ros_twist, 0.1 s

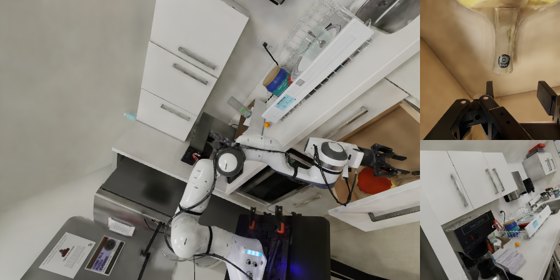R 463 -429 -298, -3 -47 -88, 100 -6 -1, 55. Camera -12 -769 512, 50 85 -16, 31 -34 -89

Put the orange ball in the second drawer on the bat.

twist: {linear: {x: 0.005, y: 0.008, z: 0.238}, angular: {x: -0.01, y: -0.03, z: -0.03}}
gripper: {position: 0.064}
